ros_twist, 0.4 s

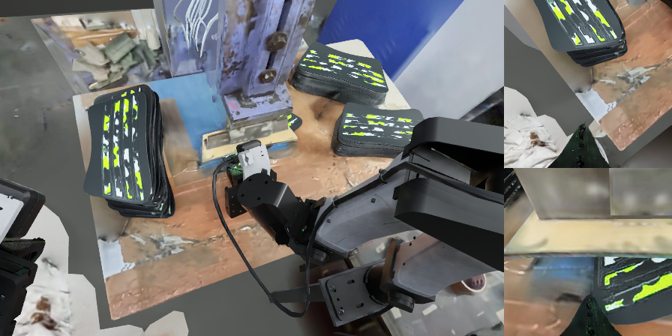R 281 -102 13, 81 24 -54, 19 -97 -15, 0. L 165 167 206, 45 -32 -83, -59 -81 -1, 0. Camera 60 2 574, 36 -24 -90, -28 -95 14

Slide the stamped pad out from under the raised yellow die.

right_twist: {linear: {x: -0.001, y: -0.015, z: 0.002}, angular: {x: 0.02, y: 0.01, z: 0.04}}
right_gripper: {position: 0.000}
left_twist: {linear: {x: 0.000, y: 0.000, z: 0.000}, angular: {x: 0.00, y: 0.00, z: 0.00}}
left_gripper: {position: 0.000}
